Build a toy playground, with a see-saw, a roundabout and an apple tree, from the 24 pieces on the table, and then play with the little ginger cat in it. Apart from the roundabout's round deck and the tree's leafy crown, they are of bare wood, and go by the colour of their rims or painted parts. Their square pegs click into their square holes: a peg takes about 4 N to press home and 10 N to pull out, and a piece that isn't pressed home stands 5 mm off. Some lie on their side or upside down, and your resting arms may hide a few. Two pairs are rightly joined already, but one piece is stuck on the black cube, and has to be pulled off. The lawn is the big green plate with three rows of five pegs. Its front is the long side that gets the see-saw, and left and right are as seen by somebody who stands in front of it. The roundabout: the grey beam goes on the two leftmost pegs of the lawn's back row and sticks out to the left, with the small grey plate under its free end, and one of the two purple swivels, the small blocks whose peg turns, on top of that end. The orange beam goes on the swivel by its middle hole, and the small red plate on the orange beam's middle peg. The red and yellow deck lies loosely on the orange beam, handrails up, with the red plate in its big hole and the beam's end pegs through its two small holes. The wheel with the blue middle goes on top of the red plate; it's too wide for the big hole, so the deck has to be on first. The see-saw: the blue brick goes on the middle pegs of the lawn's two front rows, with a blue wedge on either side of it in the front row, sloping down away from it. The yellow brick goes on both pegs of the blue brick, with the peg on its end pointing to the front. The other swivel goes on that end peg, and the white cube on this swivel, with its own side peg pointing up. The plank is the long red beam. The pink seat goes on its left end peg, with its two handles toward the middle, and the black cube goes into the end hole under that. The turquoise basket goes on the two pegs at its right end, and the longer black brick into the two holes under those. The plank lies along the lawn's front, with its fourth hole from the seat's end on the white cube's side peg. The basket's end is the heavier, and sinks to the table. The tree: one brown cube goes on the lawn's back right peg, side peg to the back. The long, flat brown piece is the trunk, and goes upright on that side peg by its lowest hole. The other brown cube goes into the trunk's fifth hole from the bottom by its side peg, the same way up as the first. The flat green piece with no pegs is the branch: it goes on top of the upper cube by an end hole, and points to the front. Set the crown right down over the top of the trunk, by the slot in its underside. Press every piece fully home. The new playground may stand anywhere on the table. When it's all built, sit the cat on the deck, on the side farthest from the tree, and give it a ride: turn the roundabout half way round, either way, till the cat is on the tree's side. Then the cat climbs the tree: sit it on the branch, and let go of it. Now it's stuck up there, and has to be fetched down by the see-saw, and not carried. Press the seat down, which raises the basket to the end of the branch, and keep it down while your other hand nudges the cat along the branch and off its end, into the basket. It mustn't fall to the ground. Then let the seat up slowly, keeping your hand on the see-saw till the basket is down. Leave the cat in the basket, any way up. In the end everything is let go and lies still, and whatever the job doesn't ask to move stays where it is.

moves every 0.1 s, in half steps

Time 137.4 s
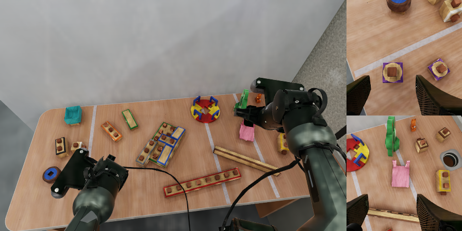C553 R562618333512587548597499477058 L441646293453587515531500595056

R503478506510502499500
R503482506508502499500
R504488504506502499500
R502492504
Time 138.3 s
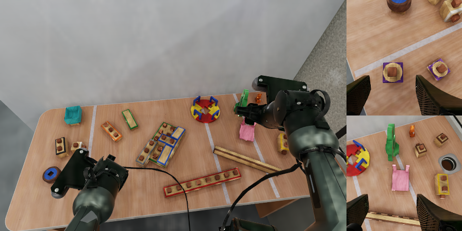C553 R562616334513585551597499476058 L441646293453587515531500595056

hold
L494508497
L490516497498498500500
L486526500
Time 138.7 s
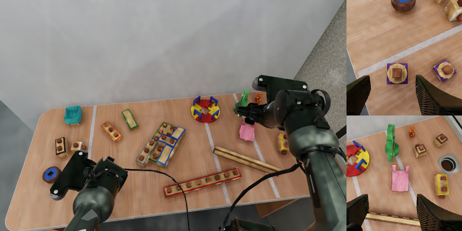C553 R562616334514585551597499476058 L439647292452587512529502596056

L485532508
L487530513
L488526515
L493518511
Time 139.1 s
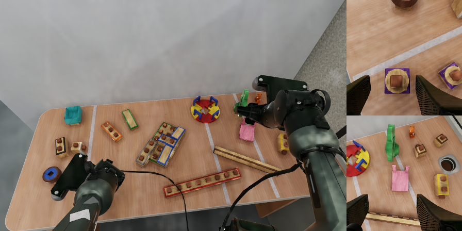C553 R562616334514585551597499476058 L437652292453587511530503595056

L495512510
L497506508504502498460
L499504506504500498460
L501502506504500498460
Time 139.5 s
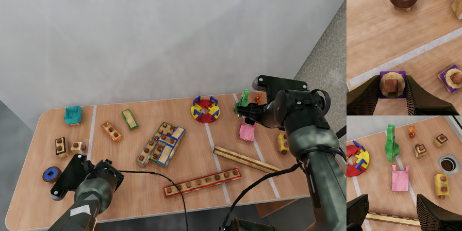C553 R562616334514585551597499476058 L436653293453587512530503595031

L502502504502500498471
L504502504502502498471
L504502504502502498471
L504502504
hold
R493512493497504508500 L502486502
R485524486494506515500 L500470500
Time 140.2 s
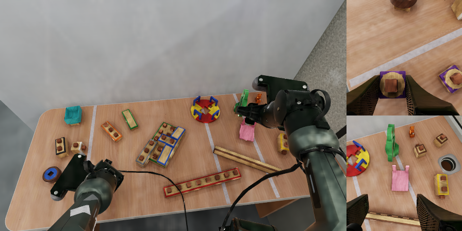C553 R562616334513585551597500475058 L436653293453587513530502595031

R469542474489514529500 L515454494497496490490
R456560463484518540500 L530444485496490481490
R435576447476528556500 L579452480493494457490
R420582437473534567500 L619464477493500437490
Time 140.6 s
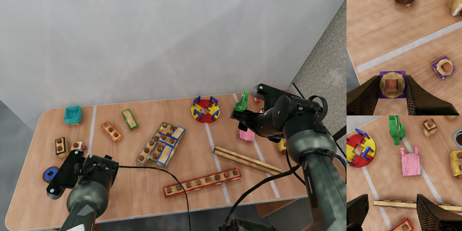C553 R555624328499590543592518464058 L443646291465593510528500596031

R406578435470540573496 L650470492497510421490
R400568437470540575500 L662468506499518415490
R400552443470542575495 L662468526503524414490
R401540447470542575500 L659470537503526414490
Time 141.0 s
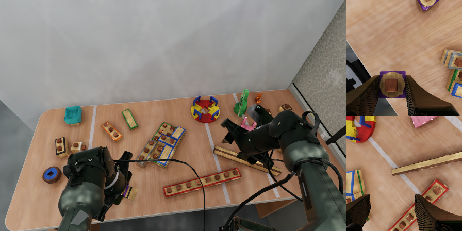C553 R540634319472590532568543441053 L467643292510599509533488594031

R403526453472544575500 L651476551503524414490
R404516459472544575500 L644482562504522412490
R409504470472544575500 L621484576507512418490
R412494476472544575500 L601482587512504425490
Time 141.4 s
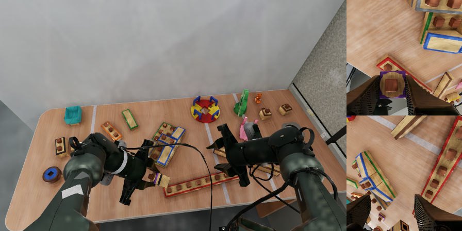C553 R527636313446578531532553421052 L488643301553585506532474591031

R421492487474540572500 L573482588515496439490
R428492492477536568500 L553482586518492448490
R439500501482524558500 L534484572516490462490
R447506504484516553500 L524484559515492471490
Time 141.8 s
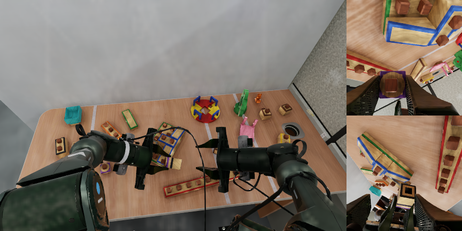C553 R516635313429561534499549413052 L496643313572568513519462591031

R459510508489508541500 L516484542512494481490
R465510506494504534500 L510484533510496485490
R474506501495500524500 L508484523507498489490
R478504498496500518500 L506484517507500493490
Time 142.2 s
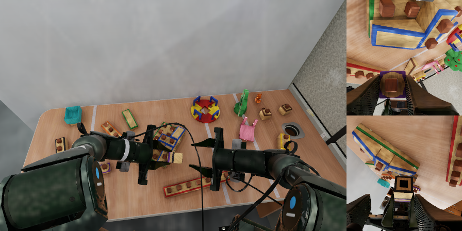C553 R513636315422551536490546412052 L497643316575564517514460590031

R483502494496498514500 L507484511507500495490
R485502492497498510500 L507482509507500495490
R487502491497498508500 L507484509505500494490
R489502489495498508500 L507484509505500494490
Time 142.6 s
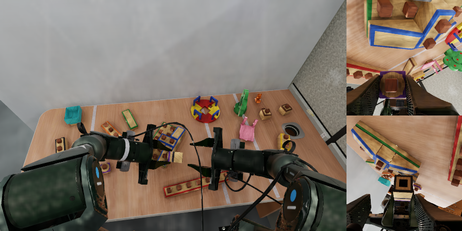C553 R512636315421549536489546412052 L497643317575563518513459590031

R491502489495500508500 L507484507505502494490
R491502489495500508500 L506488505
R491502493497500506500 L504492502
R494500495 L502496500
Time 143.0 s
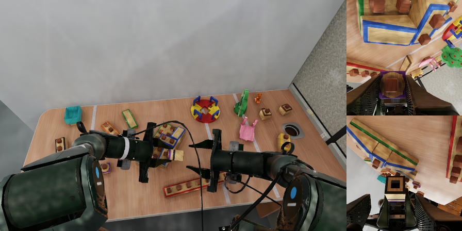C553 R511637314419548535488544411052 L497641318577561518513457589031

hold
hold
hold
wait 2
R481510508500498500500
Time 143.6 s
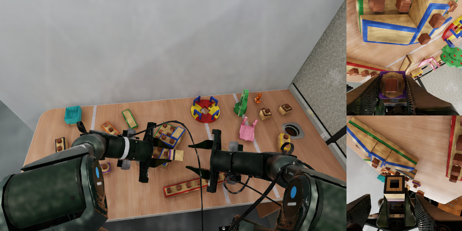C553 R510637314419547534488544411052 L497641318577561518513457589031

R462520514498496500500
R458526520
R463528524
R472526521
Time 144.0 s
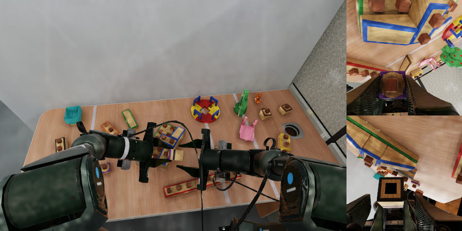C553 R503640316417547531490542410052 L497641318577561518513457589031

R478522520
R486518515
R491514511
R497508508500502496460
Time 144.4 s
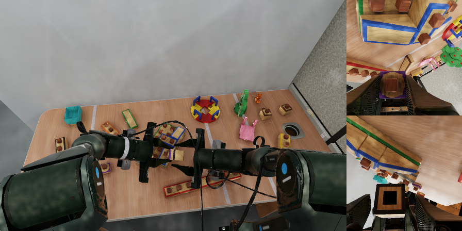C553 R500642318418547532489542410045 L497641318577561518513457589031

R501506506500502496460
R504506504500502496463
R504506502500502498470
R504506502500502498470
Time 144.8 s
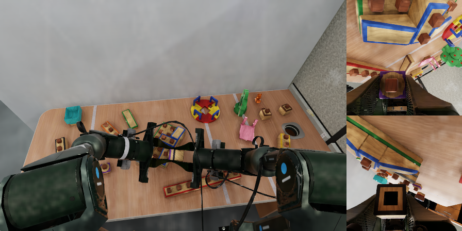C553 R499642318418547532489543411031 L497641318577561518514457589030

R504506502498502498470
R504506502
R504506502
R504506502
R502504502
R502504502
R502504502
R504504502
R504504502
R502504502
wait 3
R508508503498504496490 L493502505502498504490
R515516508499506492490 L485504510503494506490
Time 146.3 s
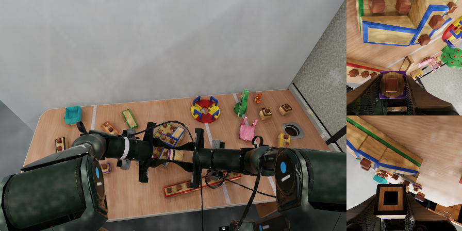C553 R499642318418547532489543410031 L497641318576562518513457589030

R519522510499506492490 L480506514504494504490
R525528513499506492490 L476510517504496504490
R525526513498510486490 L476508517505492511490
R527522513499514476490 L478504518508488519490
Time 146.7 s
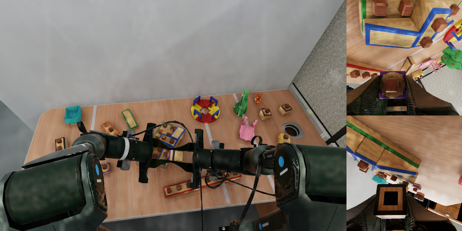C553 R499643318418547531490542410031 L497642318576562518513458590030

R527520513500512480490 L478502518508490515490
R527518513499508488490 L478500518507494507490
R531524513499510488490 L474504521507496507490
R536530516500512486490 L469506525509494509490
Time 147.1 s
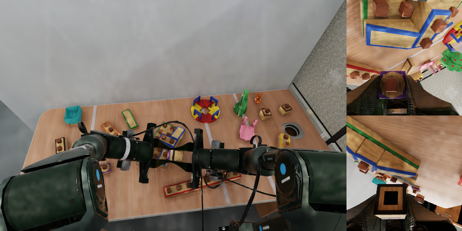C553 R499643318419549532490541410031 L497642318575564519513458590030

R540534520500514482490 L465506528511492513490
R546538521498516478490 L458508532510490515490
R550544524499518476490 L456510535512488515490
R554548526497520474490 L452510537512486517490
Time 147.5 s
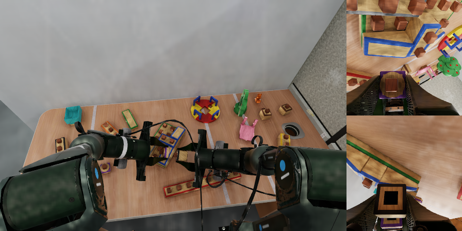C553 R505649320427558536488540409031 L493643321571566524510456589030

R531524513500510486490 L472508521509494513490
R500494502 L485508510505496509490
R490484499507496507490 L489508507503498506490
R488484499507496507490 L489506505503500506490
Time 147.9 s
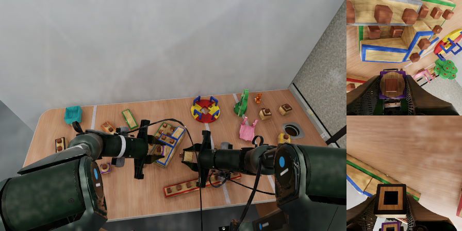C553 R508652322432563538487540409031 L492643322570567526510455589030

R490484499507496507490 L489506505503500506490
R488484497505494507490 L489506505503498506490
R488484497505496507490 L491506505501500506490
R490486497503496506490 L494504503
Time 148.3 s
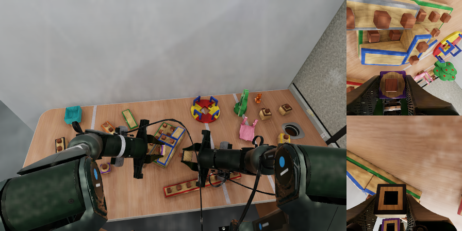C553 R507651322430561538487541410031 L491644323568568527510454588030

R494490497 L498504500
R496494500 L500504498
hold
hold
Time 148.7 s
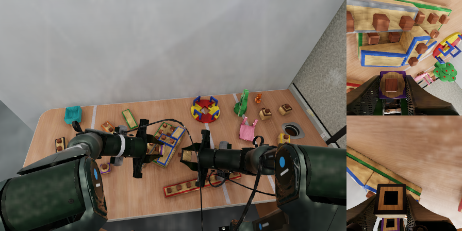C553 R507650322429560538487541410031 L490644323568568527511454588030

hold
R512490501502502500490
R524482503502504500490
R546470501500508500490
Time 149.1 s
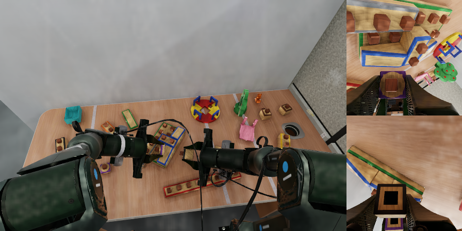C553 R509648322430559540486543411031 L490644323568568527511454588030

R563462499498512500490
R592460486493520493490
R614462472487526489490
R629478458477534485490
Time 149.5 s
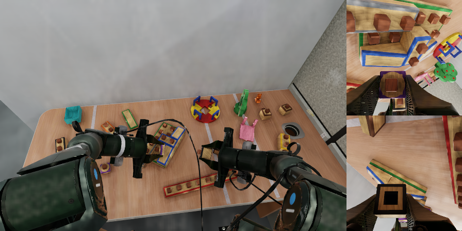C553 R524642319437563546476541412031 L490644323568568527511454588030

R634492450469538485490
R638506453465540488490
R641512459464544494490
R644524469467544504490
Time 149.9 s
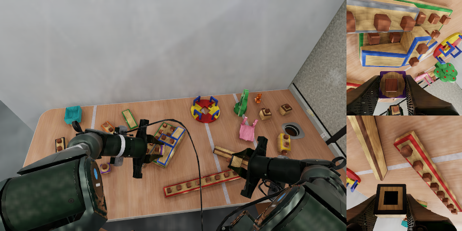C553 R547643312452574547458527414031 L490644323568568527511454588030

R644534475468546515490
R629542476474542521490
R613546474479538524490
R585548475485528523490
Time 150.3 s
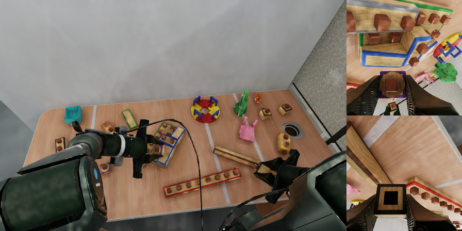C553 R567649308454575547437510423031 L490644323568568527511454588030

R563550479492522521490
R538546488496512516490
R523544496499506512490
R516534502499502506490
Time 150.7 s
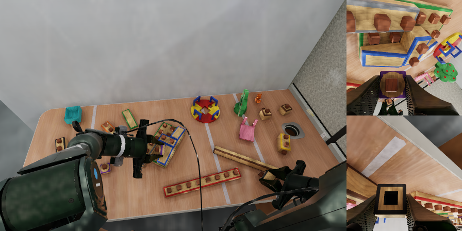C553 R571655305449571548432501426031 L490644323568568527511454588030

R516526504
R516518504
R516516504
R516514504
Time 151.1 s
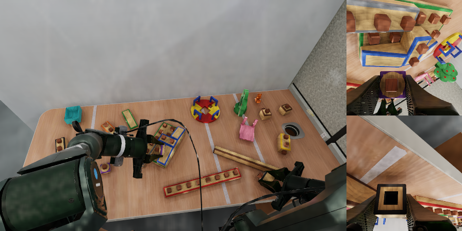C553 R571658305447570548433500426031 L490644323568568527511454588030

R516514504
R514514504
R514516504
R514514504
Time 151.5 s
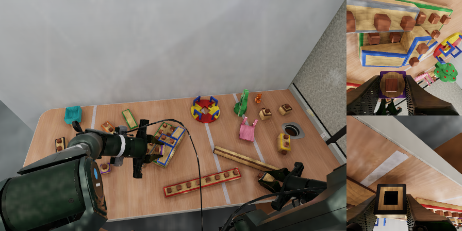C553 R571659305448571548433500426031 L490644323568568527511454588030

R514510504
R512508503
R512508503
R512508503
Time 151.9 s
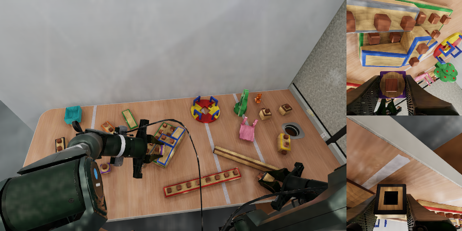C553 R572659306448571548432500427031 L490644323568568527511454588030

R508504501
R506502501
hold
hold
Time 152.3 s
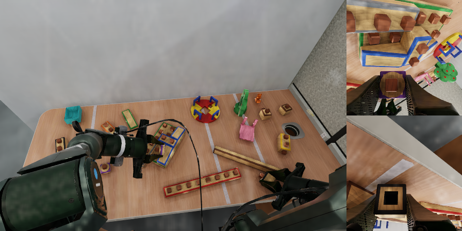C553 R573660306449571548431500427031 L490644323568568527511454588030

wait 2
R498500500502500500515
R498500500502500500515
R498500500500500502513
hold
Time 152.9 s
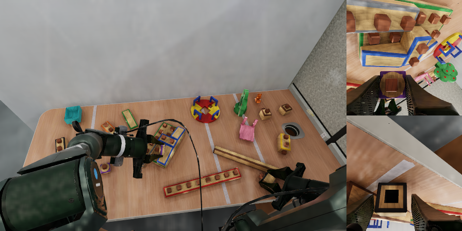C553 R573660306449571549431501428045 L490644323568568527511454588030

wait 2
R507488493498500496500
R514476485499500492500
R522464480498488482500
R524454479497476474500
R513460489496456461500
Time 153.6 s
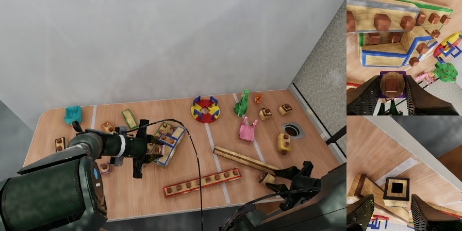C553 R577655303454577545437507423045 L490644323568568527511454588030

R502468500497440453500
R495474513499430450506 L498500498506504505490
R500476520502426446506 L496500496511510509490
R505474527504426444505 L493502493520522520490
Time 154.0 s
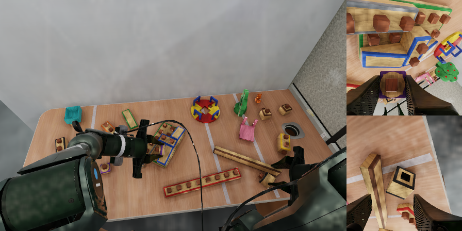C553 R575652305460586530467517407050 L490644323567569527512453588030

R509470531508426443500 L491502491527532529490
R508464537510426443500 L485500490538546540490
R505458543512426443500 L481498490545556547490
R503450549514426441505 L474494495551562552490
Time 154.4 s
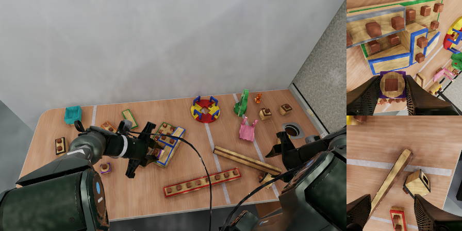C553 R574646311477595520519525405053 L488645321559577525545444569030

R502444553518426442505 L472492499552564554490
R498436558522426442505 L471494505552564554490
R493430562524426442500 L471494507552566554490
R485422563526428443500 L471498509550566556490
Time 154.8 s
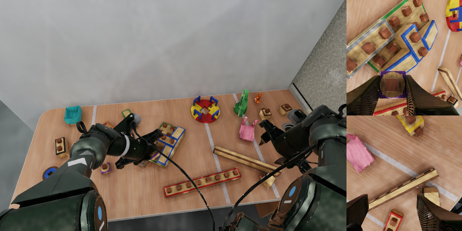C553 R572637320496597525562522425059 L485644321546584528579447531030

R479416566528428443500 L471500509548566556490
R475414562528434449500 L473504507546566555490
R472416557529440453500 L473504509546568555490
R473424545526450461500 L473504509541564553490
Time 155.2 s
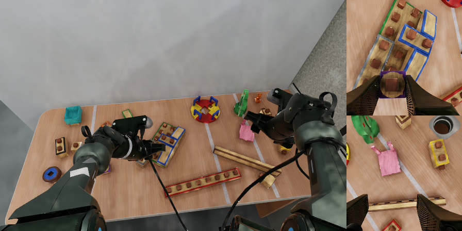C553 R567626328508592538589510455059 L481645322533588534594470487030

R476432540526458467500 L475504509537558548490
R482442532521468474500 L475506507530548541490
R485450527519476478500 L477508504526540535490
R492460519516484484500 L478514498517526524490
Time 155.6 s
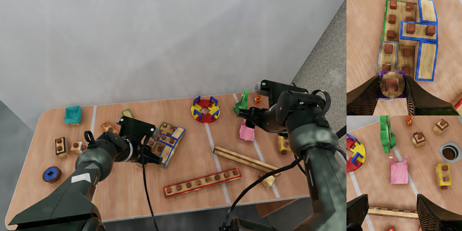C553 R563620332511588546596502472059 L478647322525588540591493458030

R496468516513488487500 L479520494512516515490
R500474514511494491500 L483516494507506507490
R503478512511496493500 L484512496
R503478510509496495500 L488508499
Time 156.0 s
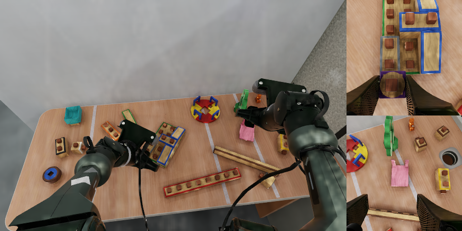C553 R562619332512587548597500475059 L476650321523588542588499452030

R503480510509498495500 L492506499
R501480508509498495500 L494504499
R501482508508498497500 L494502499
R503484508508498497500 L494502499
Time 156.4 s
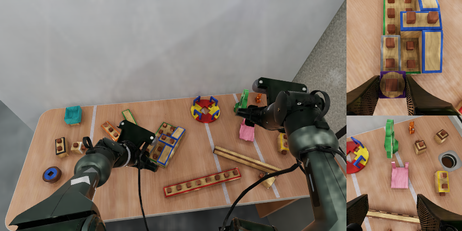C553 R562617333513586550597499475059 L476650321523588542588499452030

R501490506 L496502500
R500494504 L496502500
hold
hold
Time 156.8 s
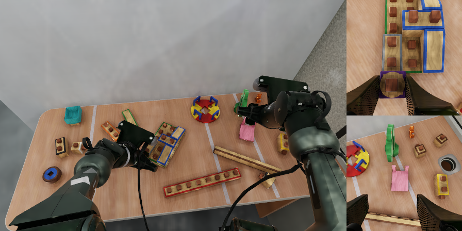C553 R562616334513585552597499476059 L475650321523588542588500453030

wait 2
L498500500
L494502499500498500490
L494502499
L496502498
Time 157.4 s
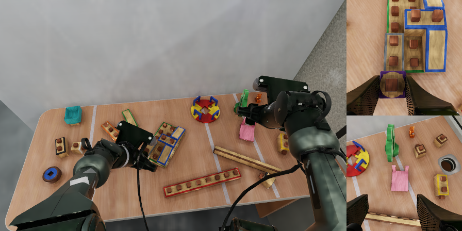C553 R562616334513585552597499476059 L474650321522588543589500454030

hold
L498502498
hold
hold
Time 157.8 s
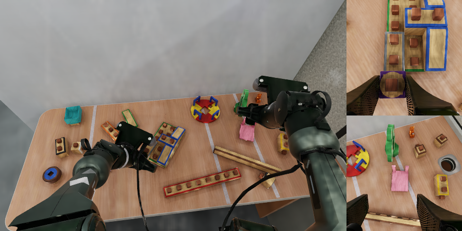C553 R562616334513585552597499476059 L474650321522588543589500454030

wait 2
L500502500
L500504500
L500504500
L500504500
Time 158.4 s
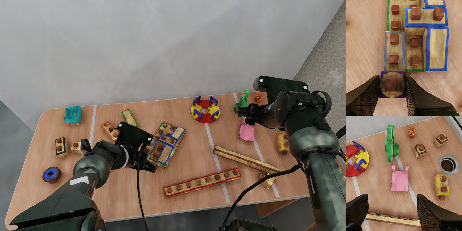C553 R562616334513585552597499476059 L474651321522588543589500454030

L500506500
L500506498
L501508494
L501510492496502500490
